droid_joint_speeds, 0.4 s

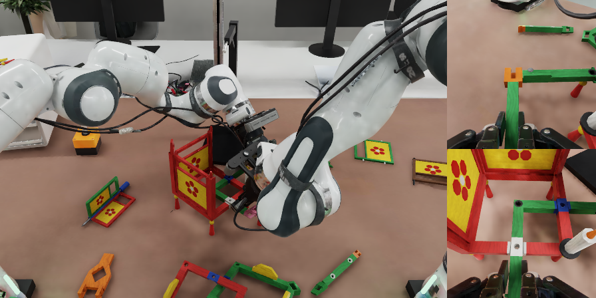R joints 78 21 -3 -147 43 203 -17, 252 -51 81, 38 38 -85, 74 -67 3, 16. L joints -43 64 -10 -58 -40 114 111, 393 -151 79, -55 -48 -68, -67 74 1, 16. Camera -502 0 817, 81 -1 -59, 0 -100 1

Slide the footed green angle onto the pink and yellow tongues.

[0.02, 0.00, -0.02, 0.00, 0.00, -0.01, 0.00, 1.00, 0.01, 0.00, -0.01, 0.01, 0.01, 0.00, 0.00, 1.00]
